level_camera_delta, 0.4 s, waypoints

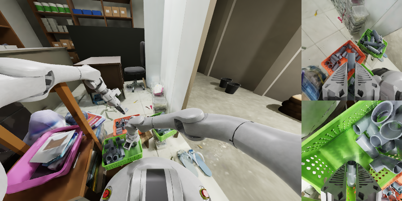R -163 731 427, -16 97 19, -94 -21 27, 36. L -241 502 589, 35 92 18, 87 -24 -44, 28. Base. Camera 759, 0 54 84, 100 0 0

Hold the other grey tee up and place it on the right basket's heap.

R495462491500500500464 L500500500500500500472 B500500500
